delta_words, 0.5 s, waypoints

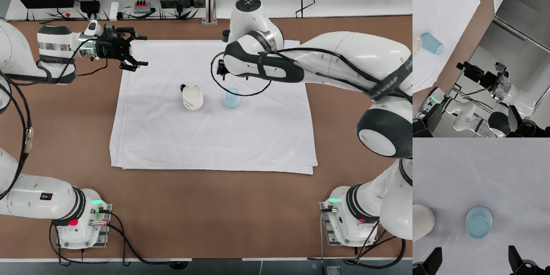R 108 844 579, 0 100 0, 100 0 0, 89. L -220 719 611, 99 11 -4, 11 -86 50, 89. Camera 1035, -1 93 36, 100 1 0

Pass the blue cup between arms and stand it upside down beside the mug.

R down 2 tipaway 0 close 1 L right 0 tipaway 0
